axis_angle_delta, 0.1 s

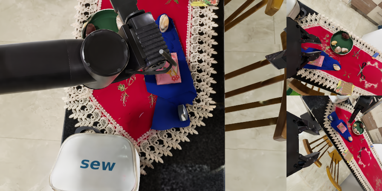R 492 -259 152, 20 27 -94, 82 -58 0, 75. L 482 53 63, 21 10 -97, 43 -90 0, 34. Camera 158 17 846, 30 3 -95, 3 -100 -2

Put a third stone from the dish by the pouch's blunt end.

right position: 0.0 0.0 0.0; rotation: -0.09 0.79 -0.61 0.1; gripper: 7.5
left position: 2.2 2.3 -0.1; rotation: -0.07 0.05 1.00 5.5; gripper: 3.4
